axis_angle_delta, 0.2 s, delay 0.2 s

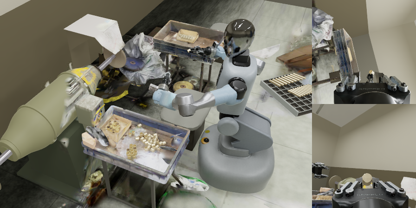R 340 -440 287, 75 59 29, 56 -81 19, 22. L 453 -115 282, -2 -100 -3, -26 -3 97, 37. Camera 171 1819 1629, 14 -75 -64, -98 -19 0

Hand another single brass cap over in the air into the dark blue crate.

right position: -2.0 -11.8 -2.1; rotation: -0.01 0.76 -0.65 18.8; gripper: 1.1
left position: 2.4 7.9 -1.9; rotation: 0.78 -0.18 0.61 22.6; gripper: 3.8
